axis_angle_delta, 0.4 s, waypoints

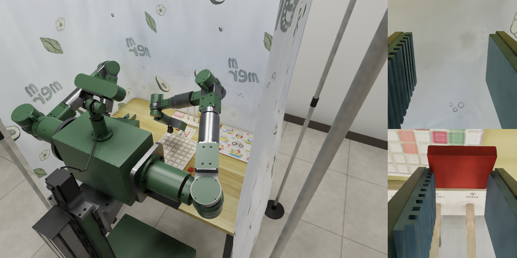R 511 30 71, 65 -1 -76, 1 100 0, 23. L 426 278 110, 92 28 -27, -29 96 0, 33. Camera -395 -529 997, 66 34 -67, 46 -89 0

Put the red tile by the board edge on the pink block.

right position: 4.8 7.7 -0.6; rotation: 0.22 0.23 0.95 1.0; gripper: 0.0
left position: 0.0 0.0 0.0; gripper: 3.2
